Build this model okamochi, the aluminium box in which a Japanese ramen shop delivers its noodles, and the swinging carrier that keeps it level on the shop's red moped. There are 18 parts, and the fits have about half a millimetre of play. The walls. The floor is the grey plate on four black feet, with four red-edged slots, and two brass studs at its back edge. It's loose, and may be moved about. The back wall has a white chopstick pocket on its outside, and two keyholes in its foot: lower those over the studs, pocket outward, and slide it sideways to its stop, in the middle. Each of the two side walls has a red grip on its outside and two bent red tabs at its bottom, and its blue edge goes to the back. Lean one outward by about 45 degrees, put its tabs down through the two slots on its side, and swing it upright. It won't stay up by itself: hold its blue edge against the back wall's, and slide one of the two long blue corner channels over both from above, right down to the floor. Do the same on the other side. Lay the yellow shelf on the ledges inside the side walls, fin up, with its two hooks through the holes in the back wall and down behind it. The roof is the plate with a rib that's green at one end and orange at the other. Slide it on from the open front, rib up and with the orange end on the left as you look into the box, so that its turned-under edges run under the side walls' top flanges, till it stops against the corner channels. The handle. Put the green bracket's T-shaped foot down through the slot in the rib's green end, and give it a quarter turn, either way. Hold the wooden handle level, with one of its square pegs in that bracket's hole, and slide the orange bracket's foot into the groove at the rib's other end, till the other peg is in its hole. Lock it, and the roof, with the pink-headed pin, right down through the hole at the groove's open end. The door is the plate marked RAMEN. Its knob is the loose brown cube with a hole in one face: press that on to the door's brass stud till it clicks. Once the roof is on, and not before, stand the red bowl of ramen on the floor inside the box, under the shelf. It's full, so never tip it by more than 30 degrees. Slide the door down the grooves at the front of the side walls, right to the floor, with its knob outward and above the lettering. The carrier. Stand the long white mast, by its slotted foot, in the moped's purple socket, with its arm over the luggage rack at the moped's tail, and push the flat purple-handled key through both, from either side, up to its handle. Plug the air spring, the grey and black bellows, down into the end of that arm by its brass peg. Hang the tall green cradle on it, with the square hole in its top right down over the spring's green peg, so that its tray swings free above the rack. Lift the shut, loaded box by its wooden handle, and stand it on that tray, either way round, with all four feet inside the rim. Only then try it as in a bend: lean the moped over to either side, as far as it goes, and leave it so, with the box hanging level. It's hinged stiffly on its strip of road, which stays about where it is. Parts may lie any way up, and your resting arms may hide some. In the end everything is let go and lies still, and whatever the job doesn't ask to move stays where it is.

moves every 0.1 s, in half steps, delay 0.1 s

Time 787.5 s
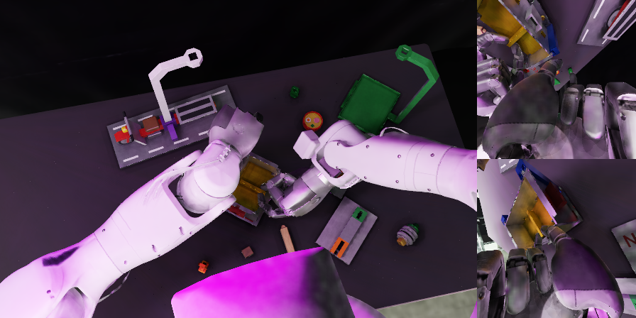C572 R513744310421556526540514591011e603657288 L504727337500595531520470593030e427681249

R502496501500500500508
hold
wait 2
R511492497
R522484494
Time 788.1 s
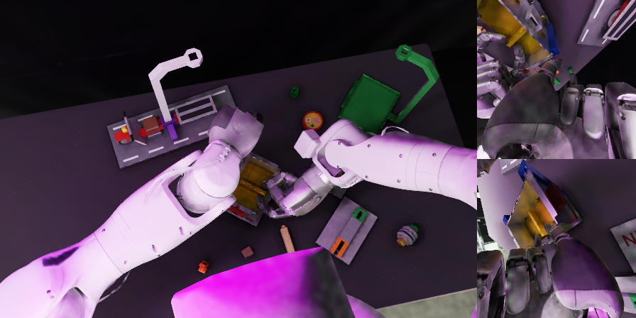C572 R514742310421556526540514591018e605656287 L504727337500595531520470593030e427681249

R548476492505496495500
R567470491512492493500
R593474502536480481500
R611480510558466468500
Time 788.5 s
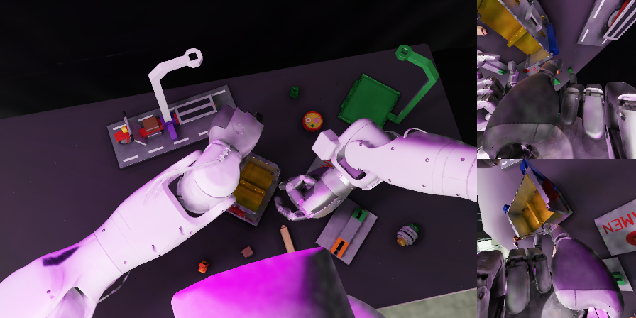C572 R528737309424559527532498595018e615650281 L504727337500595531520470593030e427681249

R611482512567460468500
R603484509569460469500
R595486507569458469500e552458438
R590488506570456471500e549468433
